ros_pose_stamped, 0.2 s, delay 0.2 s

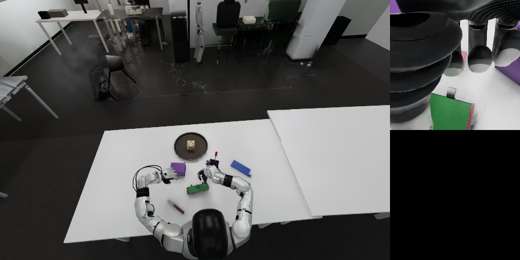R 306 -15 99, -52 1 -85, -79 -39 48, 46, tips -9 -72 133, -10 -131 132, 4 -79 86, 19 -84 84, 33 -87 74. L 315 172 127, 4 -2 -100, 43 -90 3, 34, tips -13 73 136, -14 120 135, -1 79 85, 14 83 83, 28 83 77. Camera -73 42 1062, 64 -2 -77, -6 -100 -2
right_pose: {position: {x: 0.3060, y: -0.0146, z: 0.0986}, orientation: {x: 0.800, y: -0.535, z: -0.230, w: 0.146}}
right_gripper: {position: 0.0455}
right_thumb: {thumb_x: -0.0093, thumb_y: -0.0722, thumb_z: 0.1334}
right_index: {index_x: -0.0099, index_y: -0.1312, index_z: 0.1319}
right_middle: {middle_x: 0.0038, middle_y: -0.0794, middle_z: 0.0859}
right_ring: {ring_x: 0.0186, ring_y: -0.0836, ring_z: 0.0837}
right_little: {little_x: 0.0333, little_y: -0.0874, little_z: 0.0737}
left_pose: {position: {x: 0.3146, y: 0.1725, z: 0.1271}, orientation: {x: 0.975, y: 0.220, z: 0.016, w: 0.012}}
left_gripper: {position: 0.0336}
left_thumb: {thumb_x: -0.0130, thumb_y: 0.0734, thumb_z: 0.1355}
left_index: {index_x: -0.0144, index_y: 0.1202, index_z: 0.1345}
left_middle: {middle_x: -0.0010, middle_y: 0.0792, middle_z: 0.0851}
left_ring: {ring_x: 0.0139, ring_y: 0.0826, ring_z: 0.0832}
left_little: {little_x: 0.0283, little_y: 0.0828, little_z: 0.0767}

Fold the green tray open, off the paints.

right_pose: {position: {x: 0.3128, y: -0.0357, z: 0.0809}, orientation: {x: 0.747, y: -0.570, z: -0.307, w: 0.153}}
right_gripper: {position: 0.0445}
right_middle: {middle_x: 0.0038, middle_y: -0.0794, middle_z: 0.0860}
right_ring: {ring_x: 0.0186, ring_y: -0.0836, ring_z: 0.0839}
left_gripper: {position: 0.0354}
left_thumb: {thumb_x: -0.0129, thumb_y: 0.0738, thumb_z: 0.1354}
left_index: {index_x: -0.0143, index_y: 0.1196, index_z: 0.1345}
